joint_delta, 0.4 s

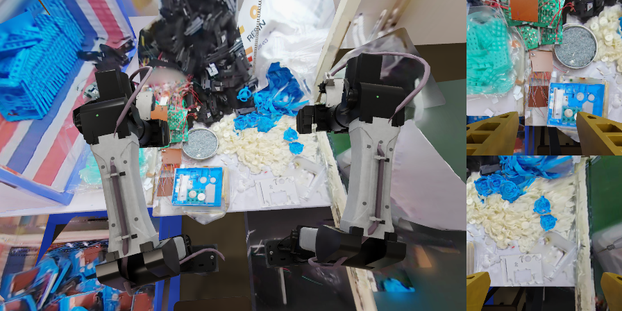R joints -13 77 97 -83 -6 -10, 276 -228 296, 45 0 -89, -2 -100 -2, 94. L joints 11 77 95 -83 6 10, 273 219 288, 43 -1 -90, 0 -100 1, 48. Camera -85 29 842, 46 -3 -89, -7 -100 0

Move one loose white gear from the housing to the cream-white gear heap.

L427446364537443344493
